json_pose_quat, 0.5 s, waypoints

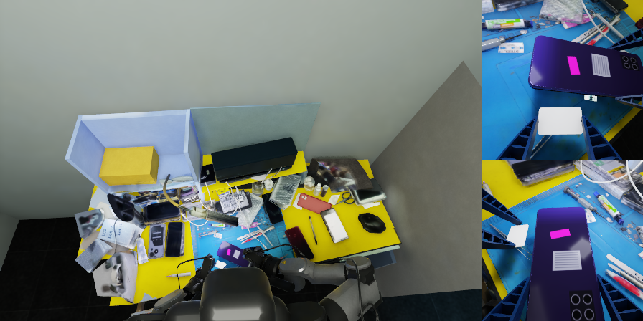R 271 -52 73, 35 68 -65, 89 -46 0, 73. L 240 54 65, 60 -46 -65, -41 -88 25, 46. Camera 63 -42 1348, 49 -2 -87, -6 -100 -1
{"right": {"position": [0.271, -0.052, 0.073], "rotation": [0.219, -0.775, -0.471, -0.360], "gripper": 0.073}, "left": {"position": [0.240, 0.054, 0.065], "rotation": [0.199, 0.897, -0.146, 0.367], "gripper": 0.046}}

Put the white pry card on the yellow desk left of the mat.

{"right": {"position": [0.269, -0.038, 0.073], "rotation": [0.220, -0.775, -0.471, -0.360], "gripper": 0.058}, "left": {"position": [0.230, 0.054, 0.069], "rotation": [0.218, 0.894, -0.144, 0.363], "gripper": 0.033}}
